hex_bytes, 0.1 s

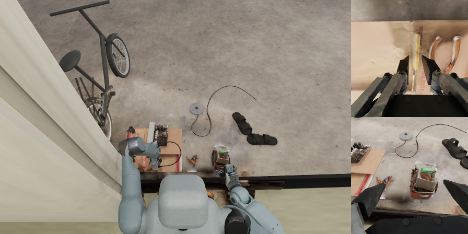R 294 1265 484, -9 57 82, 99 -1 11, 101. L -183 1532 592, 0 100 5, -100 0 0, 23. Camera 1548, -2 82 57, 100 2 0

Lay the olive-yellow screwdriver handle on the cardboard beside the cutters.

8008008008008008000007FE8027F2800800800C32
